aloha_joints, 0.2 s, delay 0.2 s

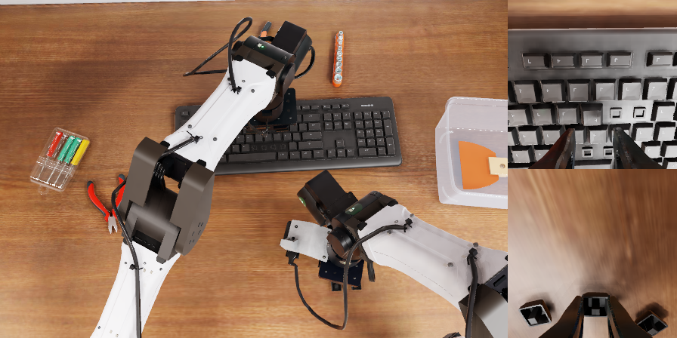R joints 34 91 42 -42 1 -41, 192 -122 17, -1 -1 -100, 96 -27 -1, 16. L joints -32 142 128 -68 -2 -32, 442 -9 48, 10 -4 -99, 1 -100 4, 26. Camera 27 35 897, 36 -2 -93, -3 -100 1
[-0.554, 2.483, 2.230, -1.190, -0.029, -0.555, 0.27, 0.593, 1.591, 0.740, -0.733, 0.013, -0.715, 0.17]

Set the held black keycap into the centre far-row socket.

[-0.464, 2.031, 1.647, -0.821, 0.281, -0.553, 0.28, 0.589, 1.534, 0.787, -0.759, -0.002, -0.719, 0.13]
